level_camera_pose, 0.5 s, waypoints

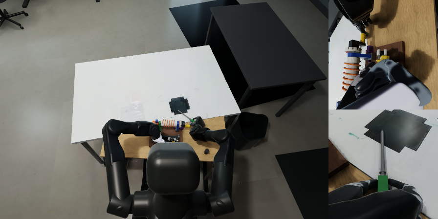R 209 1263 684, -53 67 51, 69 0 72, 16, tips -22 108 163, -23 145 179, -27 98 112, -47 103 114, -64 103 107. L 57 1175 470, 50 62 60, -1 70 -71, 34, tips 48 107 158, 50 165 163, 42 111 103, 62 113 95, 77 117 89. Camera 1272, 0 85 52, 100 0 0
R552816421447567551569500572016t500500500i500500500m500500500r500500500l500500500 L514794368550562560499570429034t500500500i500500500m500500500r500500500l500500500

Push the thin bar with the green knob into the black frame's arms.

R557779401433560543537476590000 L514794368550562560499570429000
